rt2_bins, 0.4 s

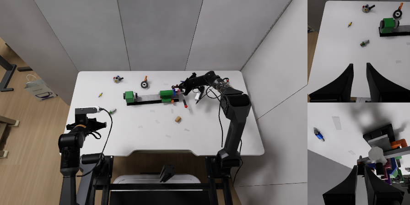R 462 -145 94, 28 58 -76, -90 43 0, 12. L 168 316 259, 64 3 -77, 6 -100 1, 22. Camera -126 32 1012, 46 0 -89, 0 -100 0

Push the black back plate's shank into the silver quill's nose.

0 128 128 127 128 128 127 192 128 128 128 128 128 128 192
